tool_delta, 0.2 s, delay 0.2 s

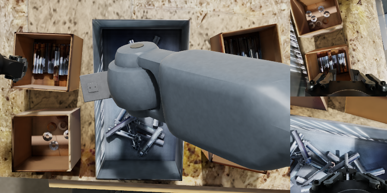R -21 800 -17, -5 100 -1, -17 0 98, 7. L -233 670 12, 0 100 0, -97 0 26, 30. Camera 836, 0 100 -7, 100 0 0

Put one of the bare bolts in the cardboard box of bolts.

R494502474500500500493 L500500500500500500501
